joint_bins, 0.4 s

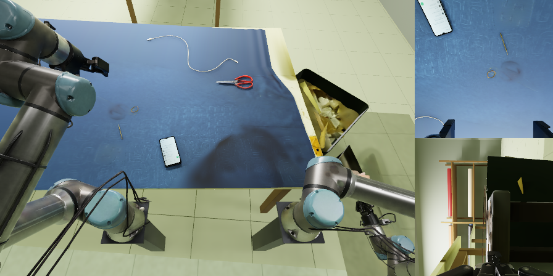R joints -23 -6 85 -79 -26 -270, 199 -838 -277, 100 7 0, 0 0 -100, 0. L joints 72 -127 111 -104 -82 -16, 377 403 426, 50 -2 -87, 0 100 -2, 88. Camera -178 38 921, 53 -1 -85, 0 -100 1

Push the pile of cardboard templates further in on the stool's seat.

130 128 129 127 130 128 0 128 128 128 128 128 128 255
